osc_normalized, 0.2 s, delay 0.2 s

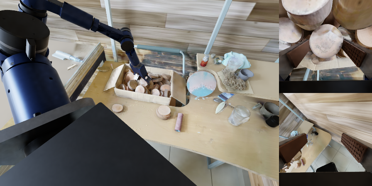R 325 -510 480, 77 -1 -64, -35 -84 -40, 75. L 506 440 79, 34 -8 -94, 1 100 -8, 71. Base. Head 42 50. Camera 8 42 720, 48 43 -77, 67 -74 0

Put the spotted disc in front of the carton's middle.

[0.000, 0.000, 0.000, 0.000, 0.000, 0.000, -1.00, 0.015, 0.001, 0.111, 0.000, 0.000, 0.000, -0.48, 0.000, 0.000, 0.000, 0.000, 0.000]
